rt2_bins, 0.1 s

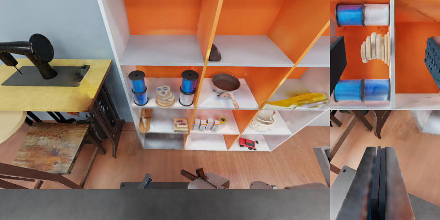R 261 -85 -45, 53 64 -55, 45 -76 -46, 0. L 218 74 18, 87 -49 0, 0 1 -100, 52. Base. Camera 62 0 660, 64 0 -77, 0 -100 0

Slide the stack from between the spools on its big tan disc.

0 128 128 128 128 128 128 255 128 128 128 128 128 128 117 132 127 128
